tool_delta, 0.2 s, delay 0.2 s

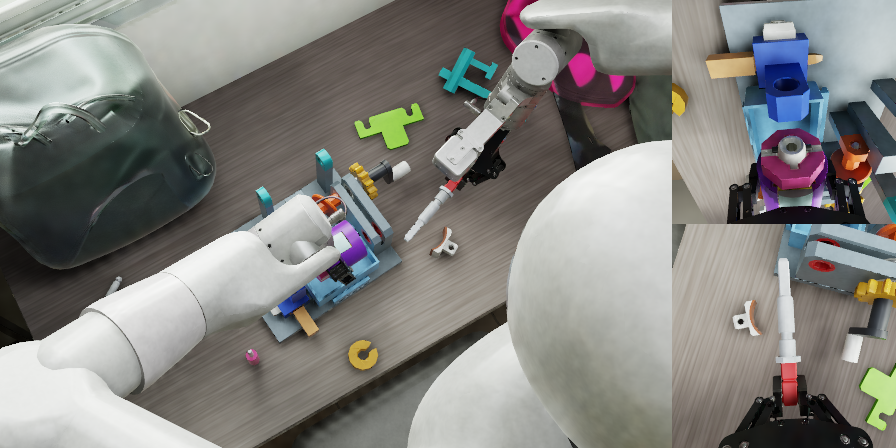R 178 1126 454, -32 90 -29, -77 -6 64, 14. L -6 1117 336, 19 96 21, -56 -7 83, 60. Camera 1220, 0 95 32, 100 0 0

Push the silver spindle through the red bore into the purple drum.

R490503508495505517486 L500500500500500500459
